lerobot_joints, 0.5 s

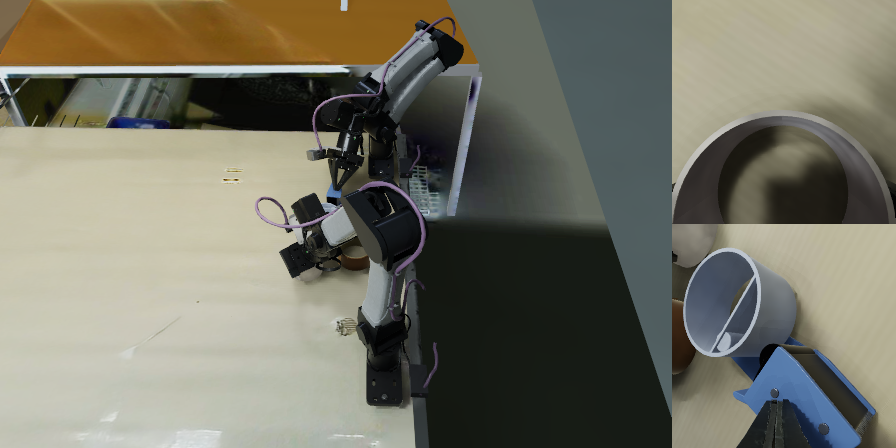R joints 39 36 10 -27 -20 25, 115 -161 67, 23 63 -74, 42 -75 -51, 0. L joints -56 86 31 -2 0 0, 181 64 37, 30 -45 -84, -82 -57 1, 80. Camera 64 978 1099, 3 -70 -72, -100 -4 0
{"right_j1.pos": 38.7, "right_j2.pos": 35.9, "right_j3.pos": 10.4, "right_j4.pos": -26.6, "right_j5.pos": -20.4, "right_j6.pos": 25.1, "right_grip.pos": 0, "left_j1.pos": -55.7, "left_j2.pos": 86.3, "left_j3.pos": 30.8, "left_j4.pos": -1.9, "left_j5.pos": 0.4, "left_j6.pos": -0.2, "left_grip.pos": 89}

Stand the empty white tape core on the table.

{"right_j1.pos": 38.6, "right_j2.pos": 35.7, "right_j3.pos": 10.1, "right_j4.pos": -28.0, "right_j5.pos": -18.8, "right_j6.pos": 25.0, "right_grip.pos": 0, "left_j1.pos": -55.1, "left_j2.pos": 85.9, "left_j3.pos": 29.6, "left_j4.pos": -0.3, "left_j5.pos": 0.3, "left_j6.pos": 0.2, "left_grip.pos": 82}
